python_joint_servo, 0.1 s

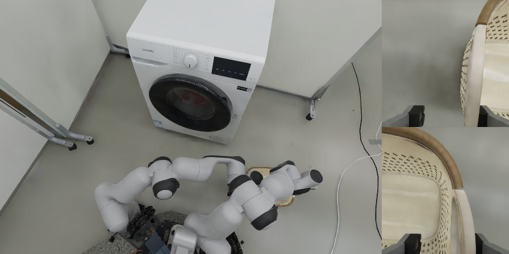R joints -27 27 -22 -113 14 137 -25, 408 -705 159, -1 1 -100, 21 -98 -1, 44. L joints -42 53 -33 -73 30 119 -49, 323 -424 154, 1 -1 -100, 26 -97 1, 46. Camera 12 -168 1444, 44 12 -89, 27 -96 0
right.servo_j([-0.470, 0.469, -0.390, -1.972, 0.252, 2.386, -0.436])
right.gripper.move(0.044)
left.servo_j([-0.735, 0.933, -0.574, -1.280, 0.529, 2.075, -0.851])
left.gripper.move(0.046)

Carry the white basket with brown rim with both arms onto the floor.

right.servo_j([-0.461, 0.463, -0.394, -1.966, 0.242, 2.384, -0.424])
left.servo_j([-0.732, 0.914, -0.576, -1.279, 0.529, 2.069, -0.845])
left.gripper.move(0.043)
